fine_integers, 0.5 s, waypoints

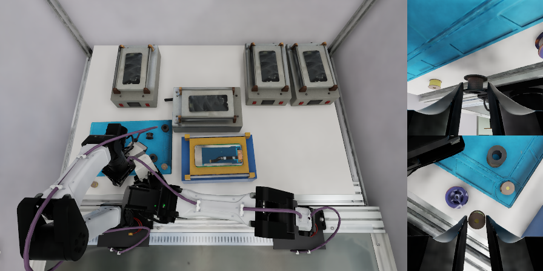R 125 199 76, 57 39 -72, 55 -83 -2, 23. L 134 341 39, -14 11 -98, -55 -83 -2, 29. Camera 20 24 844, 34 0 -94, 0 -100 0
12542,19861,7595,-26061,-7726,-10411,2307,13403,34114,3887,-29353,8803,2512,2929

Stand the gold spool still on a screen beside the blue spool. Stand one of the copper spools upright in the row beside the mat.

12805,19815,5662,-26193,-7633,-10821,0,12788,34774,2448,-29259,8930,2917,0
